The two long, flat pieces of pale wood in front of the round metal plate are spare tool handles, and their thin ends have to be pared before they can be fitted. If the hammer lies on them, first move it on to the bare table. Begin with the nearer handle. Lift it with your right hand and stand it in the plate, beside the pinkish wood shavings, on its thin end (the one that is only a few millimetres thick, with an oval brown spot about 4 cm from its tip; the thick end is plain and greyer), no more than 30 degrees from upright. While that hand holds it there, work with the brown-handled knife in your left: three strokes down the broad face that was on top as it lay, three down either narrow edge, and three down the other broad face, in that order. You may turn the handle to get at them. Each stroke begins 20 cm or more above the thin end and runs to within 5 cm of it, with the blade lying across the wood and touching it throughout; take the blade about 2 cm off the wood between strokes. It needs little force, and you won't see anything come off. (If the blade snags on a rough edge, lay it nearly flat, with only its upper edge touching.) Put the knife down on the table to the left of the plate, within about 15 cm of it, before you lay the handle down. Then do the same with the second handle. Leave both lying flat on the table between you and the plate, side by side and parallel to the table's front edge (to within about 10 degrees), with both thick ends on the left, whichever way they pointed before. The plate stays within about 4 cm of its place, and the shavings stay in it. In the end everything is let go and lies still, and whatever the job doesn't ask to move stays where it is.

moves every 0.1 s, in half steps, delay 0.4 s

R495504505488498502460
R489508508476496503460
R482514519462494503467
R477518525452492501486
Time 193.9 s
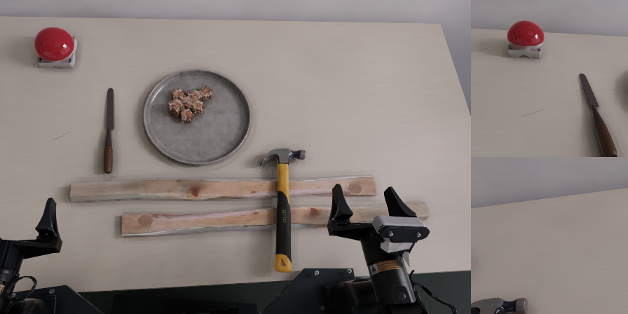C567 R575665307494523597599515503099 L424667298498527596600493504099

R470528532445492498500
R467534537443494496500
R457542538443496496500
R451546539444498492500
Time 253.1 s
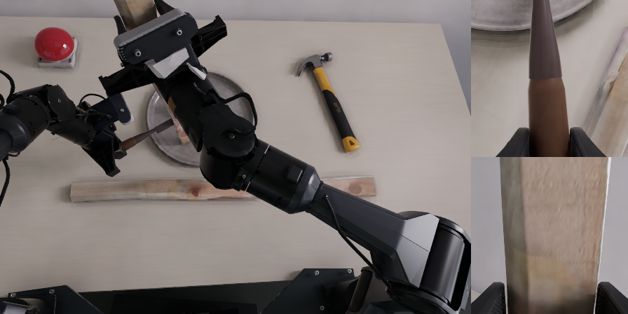C567 R478601344449508585585488552049 L459696333530595506547491412021

R499536508492504497490 L482498529502502502490
R499536510491504495490 L463474556508502497490
R499536510491504495490 L423458582512494496490
R499536510493504495490 L388454594510484497490
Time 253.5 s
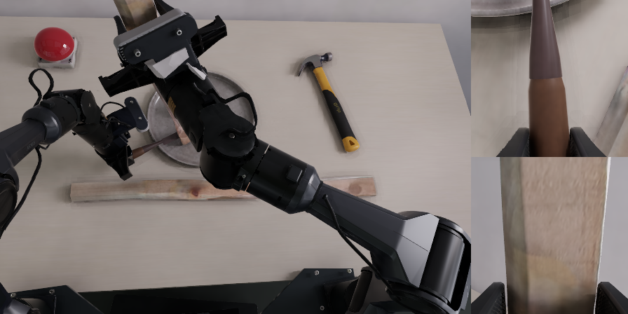C567 R478601344449508585585488552049 L460705333524597499547487413021

R499536510492504497490 L371482601508476501490
R499536510491504495490 L365512606508472503490
R499536510491504495490 L388546582507476507490
R499536510493504495490 L411564559507482509490
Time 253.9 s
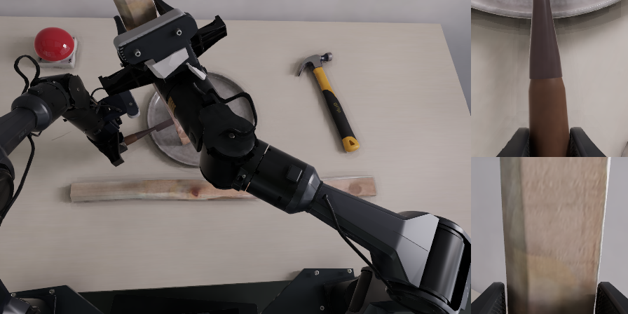C567 R478601344449508585585488552049 L452699344526596504549491413021

R503520508496504499490 L448562532505490507490
R507506505498502500490 L473552520507496505490
R510492503500502502490 L488538512505500503490
R512480502 L493530507
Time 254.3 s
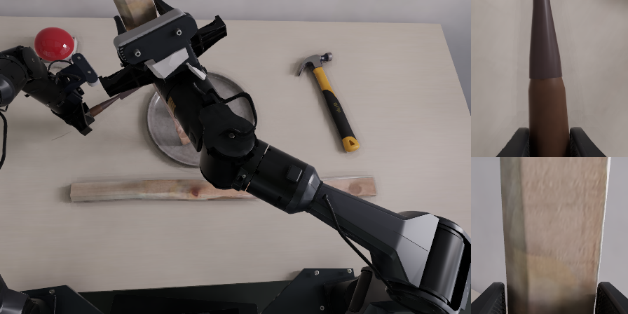C567 R478601344449508585585488552049 L433704357524596510562493422021

R512462502 L494524503
R510446503 L496520501
R512430502 L496514499502498502525
R518414499505504507490 L496510499502498502525
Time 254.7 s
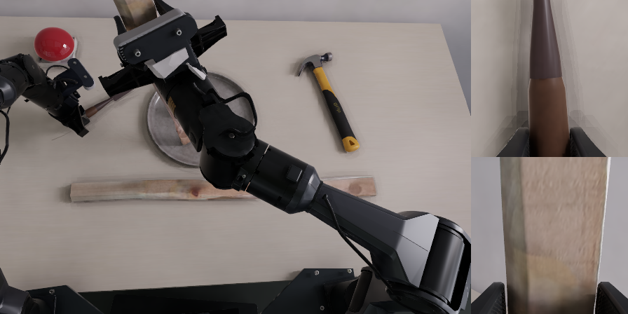C567 R478601344449508585584488552049 L430711360522597512562496422021

R522416497507504509490 L496508499500498502519
R523416495510502511490 L495510497
R523422493512500512490 L495510497
R521428491512500512490 L495510497
